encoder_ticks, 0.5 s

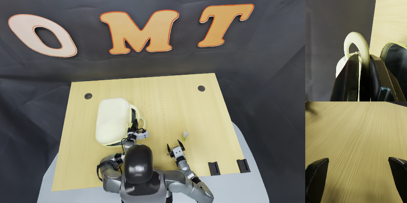R joints 17 -50 20 -19 25 -19 -10, 234 -187 72, 94 25 -23, 29 -95 15, 65. L joints -49 30 -59 -33 79 70 -50, 345 40 193, 96 -19 -21, -23 -6 -97, 9. Camera -84 -29 1156, 50 -3 -86, -5 -100 1
2245,1478,2270,1831,2338,1837,1932,65,1486,2393,1374,1671,2944,2843,1477,9

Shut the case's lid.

2297,1512,2247,1870,2376,1775,1914,65,1508,2343,1330,1768,3006,2822,1505,4
